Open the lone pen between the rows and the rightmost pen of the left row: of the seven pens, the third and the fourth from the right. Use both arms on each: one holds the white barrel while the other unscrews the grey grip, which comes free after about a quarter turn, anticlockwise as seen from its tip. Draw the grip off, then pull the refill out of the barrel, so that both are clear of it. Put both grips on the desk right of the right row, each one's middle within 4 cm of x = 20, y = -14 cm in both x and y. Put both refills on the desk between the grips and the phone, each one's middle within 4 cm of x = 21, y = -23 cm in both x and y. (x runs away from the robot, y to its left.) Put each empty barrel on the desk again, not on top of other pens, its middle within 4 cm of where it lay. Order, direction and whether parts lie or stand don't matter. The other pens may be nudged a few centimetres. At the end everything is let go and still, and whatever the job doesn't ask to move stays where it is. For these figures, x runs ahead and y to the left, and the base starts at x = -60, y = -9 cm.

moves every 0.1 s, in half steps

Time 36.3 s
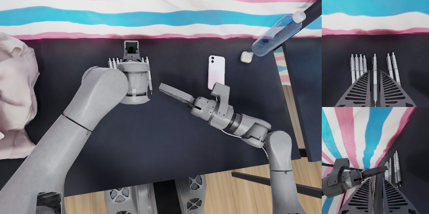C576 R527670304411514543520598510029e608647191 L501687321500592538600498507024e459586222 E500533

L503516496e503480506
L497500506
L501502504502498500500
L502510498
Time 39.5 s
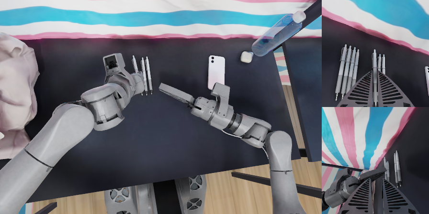C576 R527669304411513543520598510029e608647191 L508682319527581552588457520009e439588207 E500533

L505482493508484467491
L503484492508482467491
L501484492508482469491
L501484492508484469491
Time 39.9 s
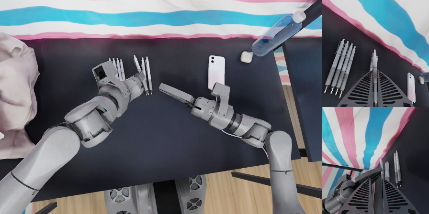C576 R527669304411513543520598510029e608647191 L510678318537571559575439525009e433592199 E500533

L501482494508484469491
L499480496510484469491
L496480497510484469491
L492482499508484469491
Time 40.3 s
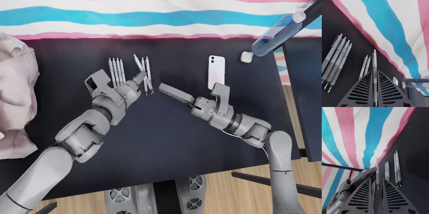C576 R527669304411513543520598510029e608647191 L512672317546555569554420527009e429595190 E500533

L492492501505490480491
L492502501501496494491
L494498503
L493496505
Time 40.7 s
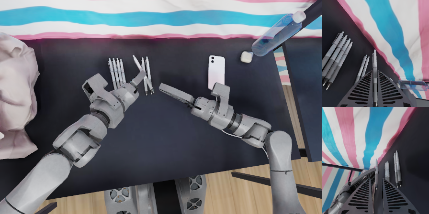C576 R527669304411513543520598510029e608647191 L512671316548552571549417528009e428597187 E500533

L493498505
L495498505
L496498503
L497500504
hold
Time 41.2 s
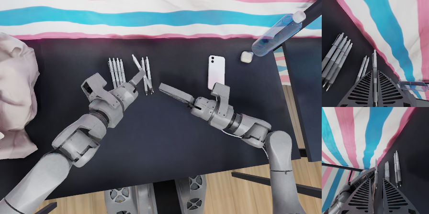C576 R527669304411513543520598510029e607646191 L511671317547552571549417528009e428597187 E500533

hold
hold
hold
R473506506
R448510515
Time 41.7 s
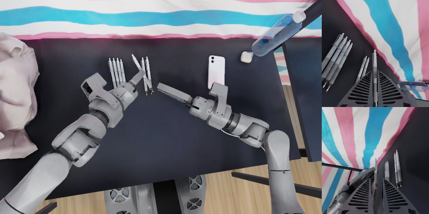C576 R523670305411514543520597510029e606646192 L511671317547552571549417528009e428597187 E500533

R447508519
R459502523
R472500516
R480500511
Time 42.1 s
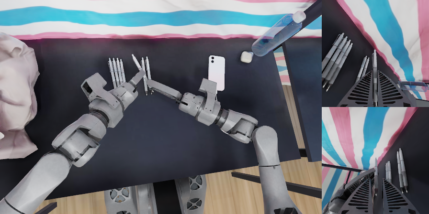C576 R516671308411514543520598510029e602645194 L511671317547552571549417528009e428597187 E500533

R491500507500502500470
R496500503500502500470
R498500500500500502488
R500502500500500502490
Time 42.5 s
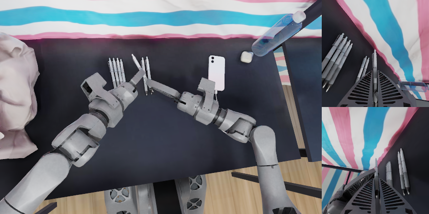C576 R515671308411513544519598510010e601645195 L511671317547552571549417528009e428597187 E500533

R500502500500500500490
R500502500500500500490
R500502500508500485490
R500502500516500470490
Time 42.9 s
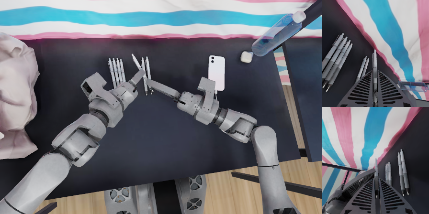C576 R515671309412516544523597512010e601645194 L511671317547552572549417528009e428597187 E500533

R500500498519500464490
R500500498521500464490
R500500498521500464490
R500500498521500464490
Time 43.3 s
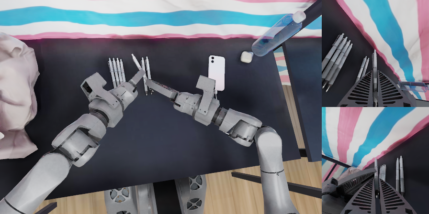C576 R515671309419533548549583526010e602647191 L511671317547552572549417528009e428597187 E500533

R500500498521500464490
R500500498521500464490
R500500498519500464490
R498500498519500464490
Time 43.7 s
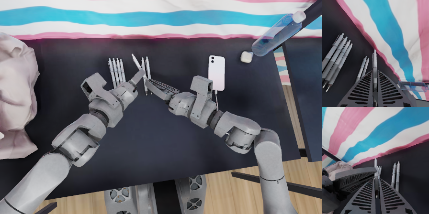C576 R515671309429545554568563536010e602647189 L511671317547552572549417528009e428597187 E500533

R498500498521498462490
R500498498521498462490
R500498498521498464490
R498498500519500464490
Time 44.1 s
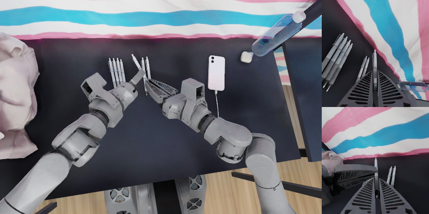C576 R515671309442554561582538544010e602647190 L511671317547552571549417528009e428597187 E500533

R498498500519500464490
R498498498521498462490
R498498498521498464490
R498498500519498464490
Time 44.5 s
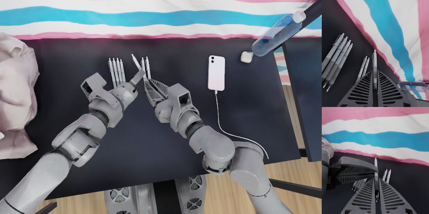C576 R515671308457557570588509547010e599647191 L511671317547552571549417528009e428597187 E500533

R498498500519498464490
R498498500521500462490
R504500488513500478490
R509500477503498494490e517504496
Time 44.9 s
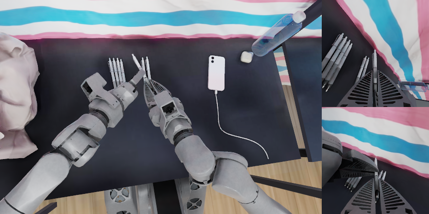C576 R516671307468557576587487547010e598646191 L511671317547551572549417527009e428597187 E500533

R520502456e529510476
R530502439
R533504432
R536506430
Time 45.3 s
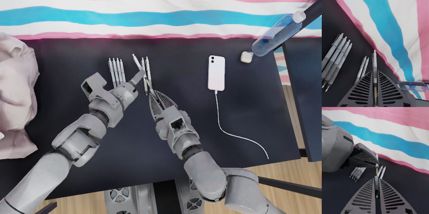C576 R520670298467556576587487548010e603649185 L511671317547551572549417527009e428597187 E500533

R547516478494500501490
R555522524492500503490
R560522548492502503490
R538512535
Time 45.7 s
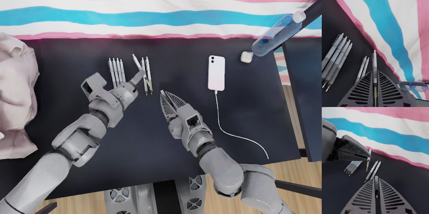C576 R531673299466559573587491548010e611648185 L511671317547552571549417528009e428597187 E500533

R525516542496500503490e529486536
R519526557493500505490e532480547
R528528574494502503490
R516518549
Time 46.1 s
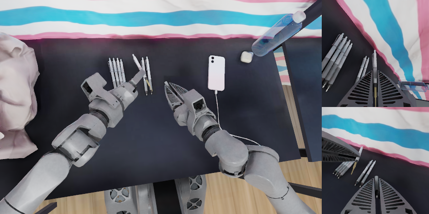C576 R535678309464561571588496548010e615645192 L511671317547552571549417528009e428597187 E500533

R509528542496500503490
R504546545493500505490
R509552556491502505490
R507530537
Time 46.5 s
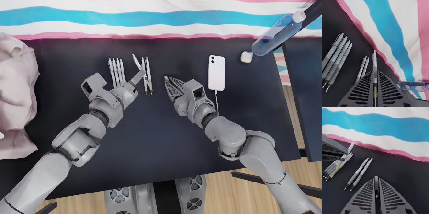C576 R535686316463563568588500548010e616643196 L511671317547552571549417528009e428597187 E500533

R504516519
R497516504
R500518502
R502514500
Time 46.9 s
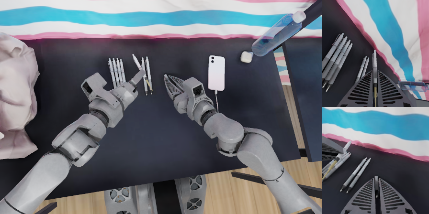C576 R536688319463563568588501548010e615643197 L511671317547552571549417528009e428597187 E500533

R500512500
R500512498
R500508498500498500514
R500506498500498500509
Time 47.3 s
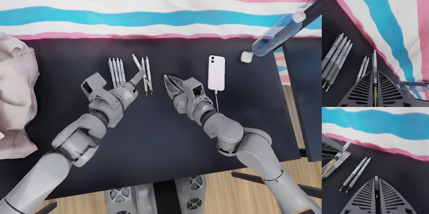C576 R536689319462563568588501548010e616643197 L511671317547552571549417528009e428597187 E500533

R502506498498500500508
R500506498
R500506498
R502504498
